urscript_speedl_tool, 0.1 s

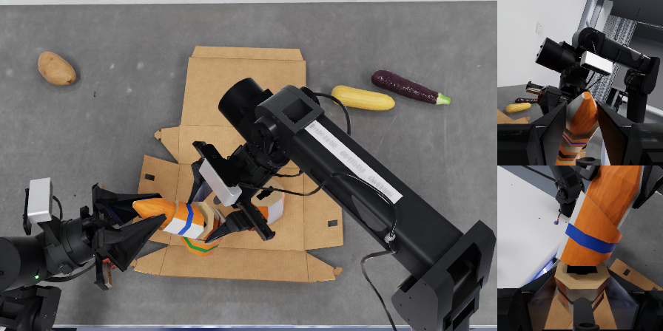R -76 640 236, -63 65 -42, -57 -4 82, 50. L -125 564 226, 92 -18 34, 27 -32 -91, 34. Camera 848, -1 89 46, 100 1 0

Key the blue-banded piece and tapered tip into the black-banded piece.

speedl(in_tool([0.000, 0.000, 0.000, 0.00, 0.00, 0.00]), a=5) # right
rq_move(233) # right
speedl(in_tool([0.000, 0.000, -0.004, 0.03, 0.00, -0.02]), a=5) # left
rq_move(255) # left
